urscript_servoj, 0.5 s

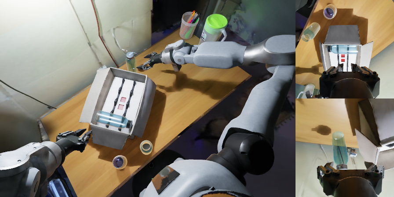R joints -137 -22 76 98 -79 14 2, 604 -309 201, 67 38 -64, -38 91 13, 92. L joints -115 -62 144 -129 56 -26 -24, 374 115 390, 31 -41 -86, 80 60 1, 23. Camera 147 11 963, 30 -25 -92, -63 -77 0
servoj([-2.3854, -0.3847, 1.3305, 1.7086, -1.3871, 0.2441, 0.0352]) # right
rq_move(25) # right
servoj([-2.0013, -1.0806, 2.5076, -2.2462, 0.9773, -0.4503, -0.4144]) # left
rq_move(198) # left

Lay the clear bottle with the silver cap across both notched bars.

servoj([-2.4652, -0.4391, 1.3305, 1.6017, -1.4999, 0.1725, 0.1110]) # right
rq_move(195) # left
